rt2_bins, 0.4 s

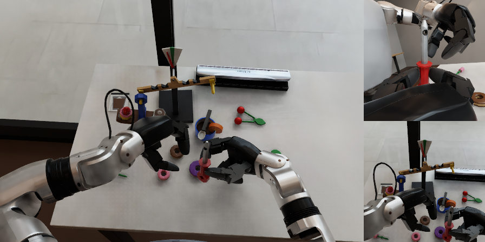R 248 -46 86, -44 89 13, 86 46 -22, 15, tips -12 67 124, -12 90 122, -48 37 56. L 260 8 110, -42 -63 -65, 87 -49 -8, 31, tips 23 66 122, 26 104 127, 51 42 48. Camera 0 -6 709, 50 1 -86, 1 -100 -1

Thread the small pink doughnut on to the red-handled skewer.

0 128 128 128 128 128 128 255 128 128 128 128 128 128 128 128 128 150 121 117 203 74 83 131 129 126 128 129 130 128 128 128 128
